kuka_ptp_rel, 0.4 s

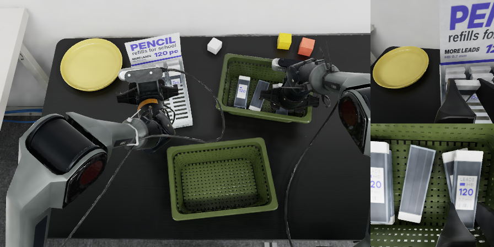R joints 11 129 -73 -9 28 29, 417 -243 24, 19 -2 -98, -20 -98 -2, 31. L joints -39 126 -60 -69 -50 33, 459 117 127, 88 17 -44, 15 -99 -9, 31. Camera -3 0 847, 42 2 -91, -2 -100 -4

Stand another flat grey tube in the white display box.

R: PTP_REL {A1 -0.13, A2 -6.19, A3 -1.68, A4 1.88, A5 7.84, A6 -2.32}
R: GRIP(21.8)
L: PTP_REL {A1 0.53, A2 2.34, A3 0.46, A4 3.06, A5 -0.57, A6 -4.76}
L: GRIP(20.1)
